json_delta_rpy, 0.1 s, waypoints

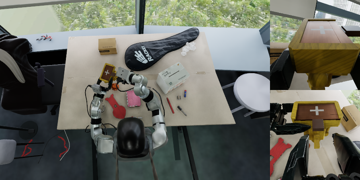R 369 60 265, 45 71 -54, 89 -38 24, 34. L 392 141 200, 88 -39 26, -44 -88 18, 62. Camera 3 -15 1039, 33 -2 -94, -6 -100 0

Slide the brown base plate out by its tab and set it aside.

{"right": {"position": {"x": 5.0, "y": 6.2, "z": -4.7}, "rotation": {"roll": 0.0, "pitch": -0.4, "yaw": 0.3}, "grip": 0.44}, "left": {"position": {"x": 0.0, "y": -0.3, "z": 0.0}, "grip": 0.26}}
